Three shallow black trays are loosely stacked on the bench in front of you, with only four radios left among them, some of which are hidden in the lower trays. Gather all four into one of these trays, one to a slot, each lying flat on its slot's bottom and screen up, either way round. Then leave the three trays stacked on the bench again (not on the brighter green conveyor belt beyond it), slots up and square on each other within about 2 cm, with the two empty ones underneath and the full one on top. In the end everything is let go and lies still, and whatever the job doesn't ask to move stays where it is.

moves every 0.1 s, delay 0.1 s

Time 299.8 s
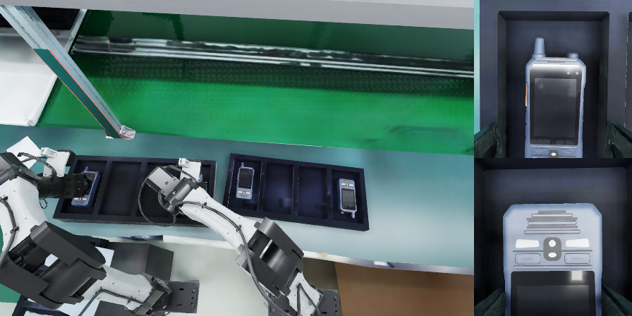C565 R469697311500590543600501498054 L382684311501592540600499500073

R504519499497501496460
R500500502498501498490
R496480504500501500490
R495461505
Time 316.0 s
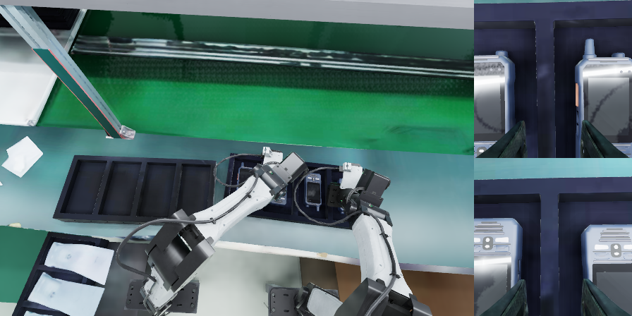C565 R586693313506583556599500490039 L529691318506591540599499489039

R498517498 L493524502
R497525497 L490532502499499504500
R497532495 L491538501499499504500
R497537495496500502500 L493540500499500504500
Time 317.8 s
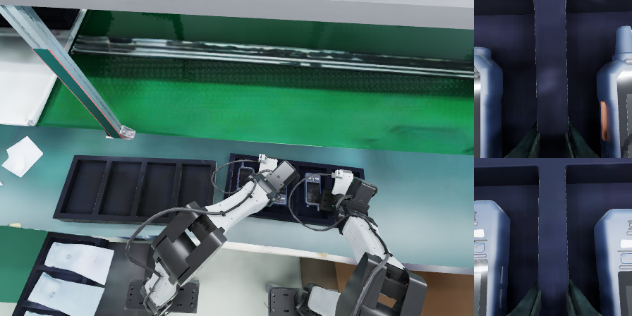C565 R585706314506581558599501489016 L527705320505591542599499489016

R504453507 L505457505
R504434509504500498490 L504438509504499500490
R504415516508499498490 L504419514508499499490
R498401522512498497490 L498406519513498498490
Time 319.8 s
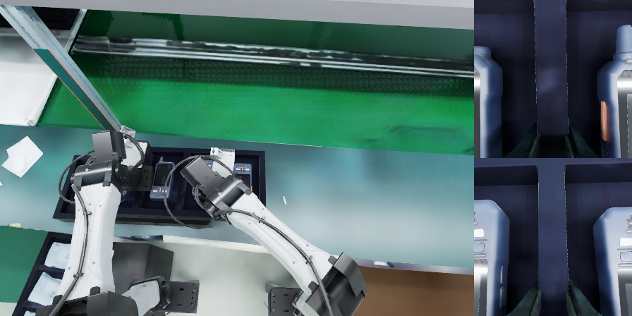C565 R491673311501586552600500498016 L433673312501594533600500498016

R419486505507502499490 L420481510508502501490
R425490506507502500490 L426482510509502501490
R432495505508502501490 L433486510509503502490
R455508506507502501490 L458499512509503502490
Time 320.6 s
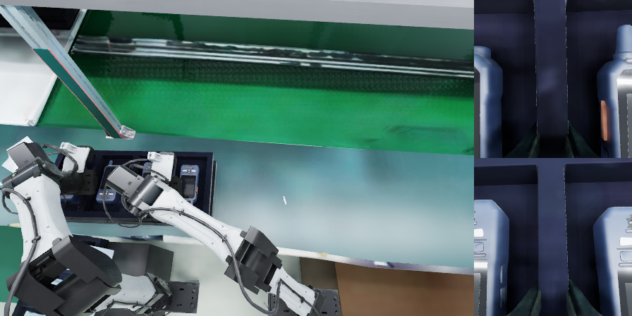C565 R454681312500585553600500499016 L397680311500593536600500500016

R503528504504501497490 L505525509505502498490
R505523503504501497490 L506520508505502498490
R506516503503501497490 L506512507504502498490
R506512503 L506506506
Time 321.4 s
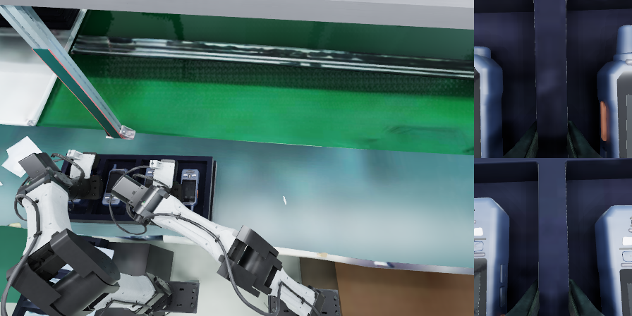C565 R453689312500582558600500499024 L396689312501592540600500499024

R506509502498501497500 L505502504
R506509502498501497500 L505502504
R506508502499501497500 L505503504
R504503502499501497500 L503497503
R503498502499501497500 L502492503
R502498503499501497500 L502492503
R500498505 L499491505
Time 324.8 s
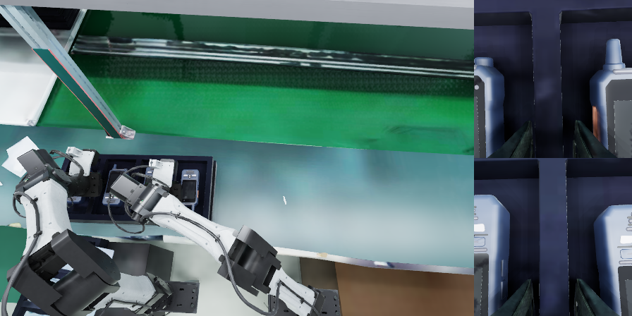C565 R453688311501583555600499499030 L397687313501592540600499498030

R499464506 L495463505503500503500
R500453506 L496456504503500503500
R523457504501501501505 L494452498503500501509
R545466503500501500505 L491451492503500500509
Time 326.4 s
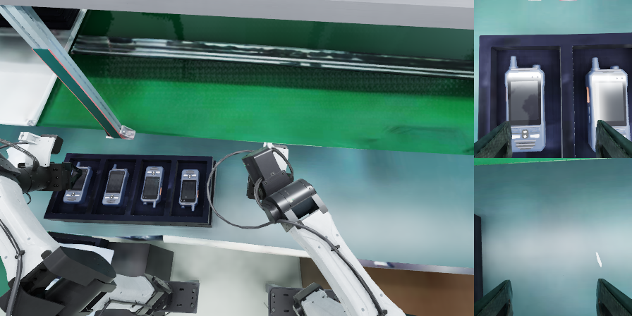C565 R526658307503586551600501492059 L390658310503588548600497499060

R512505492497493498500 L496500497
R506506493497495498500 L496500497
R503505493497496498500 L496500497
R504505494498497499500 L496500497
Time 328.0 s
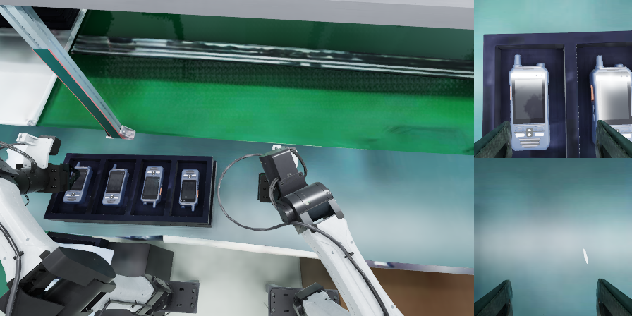C565 R530658305501587549600500498059 L389659310502588548600498498060

R502502497
R502502497
R502502497
R502502497
R502502497
R502501498
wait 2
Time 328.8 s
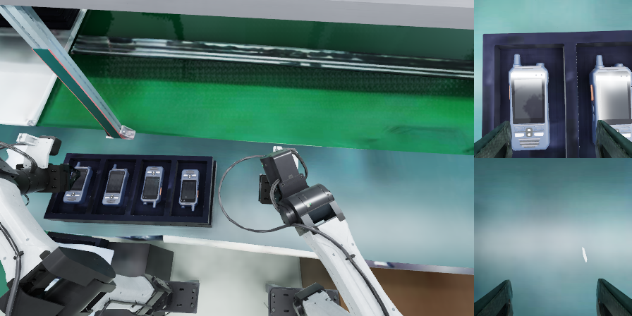C565 R531659304501587549600500498059 L389659310502588548600498498060

hold
hold
hold
hold
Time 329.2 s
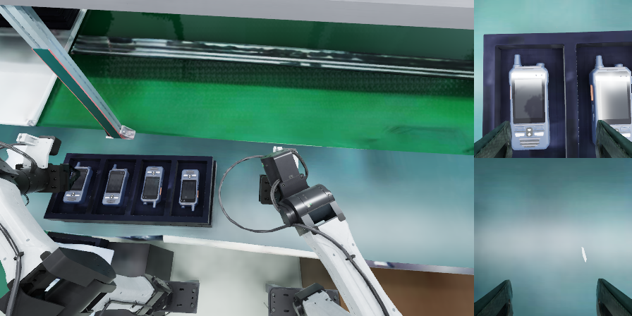C565 R531659304501587549600500498059 L389658310502588548600499498060

hold
hold
hold
hold
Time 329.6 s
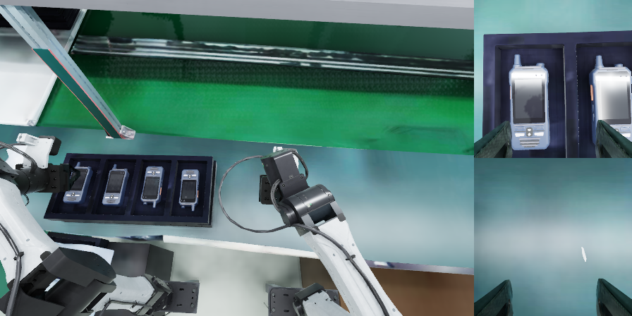C565 R531659304501587549600500499059 L389658310502588548600499498060

hold
hold
hold
hold
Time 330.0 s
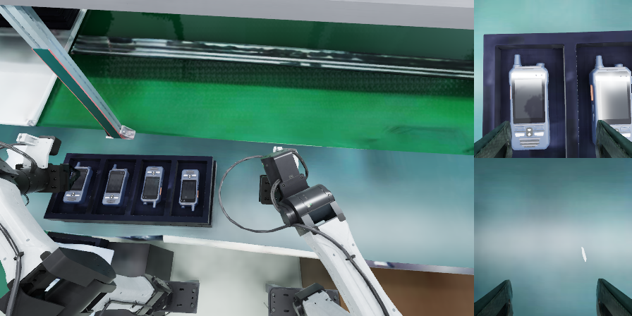C565 R531659304501587549600500499059 L389658310502588548600499498060

done
